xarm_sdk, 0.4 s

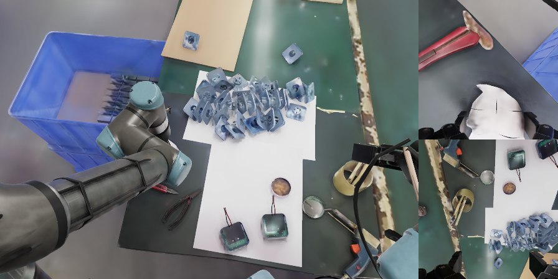R 374 -314 434, 50 0 -87, -1 100 0, 87. L 503 168 21, 0 0 -100, 71 71 0, 76. Camera 126 -41 902, 44 7 -89, 15 -99 0
right.set_servo_cartesian([373.9, -314.0, 434.0, 180.0, 29.7, -179.7])
right.set_gripper_position(848)
left.set_servo_cartesian([503.4, 168.2, 20.6, 179.9, -0.2, 134.9])
left.set_gripper_position(737)

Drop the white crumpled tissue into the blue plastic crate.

left.set_servo_cartesian([572.6, 224.1, 89.8, 179.9, -0.3, 150.5])
left.set_gripper_position(730)
